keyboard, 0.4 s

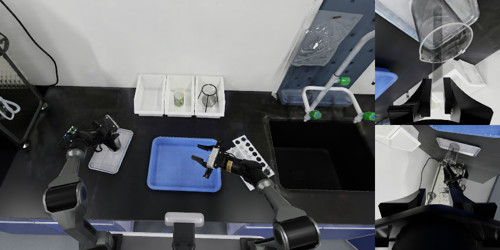R 58 808 406, -84 26 47, -39 31 -87, 36. L -315 900 544, 27 74 62, -67 -32 67, 15. Camera 1052, 2 83 55, 100 -2 0

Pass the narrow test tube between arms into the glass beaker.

L> r1 s1 z25
